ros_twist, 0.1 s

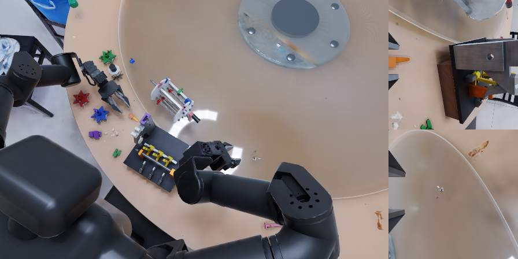R 371 -247 212, 49 -43 -76, 53 84 -13, 43. L 350 251 51, -23 -83 -50, -96 26 1, 32. Camera 162 -221 1010, 26 16 -95, 52 -85 0

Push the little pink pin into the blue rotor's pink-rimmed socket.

right_twist: {linear: {x: 0.036, y: -0.127, z: 0.031}, angular: {x: 0.03, y: -0.03, z: -0.35}}
right_gripper: {position: 0.044}
left_twist: {linear: {x: 0.000, y: 0.000, z: 0.000}, angular: {x: 0.00, y: 0.00, z: 0.00}}
left_gripper: {position: 0.032}
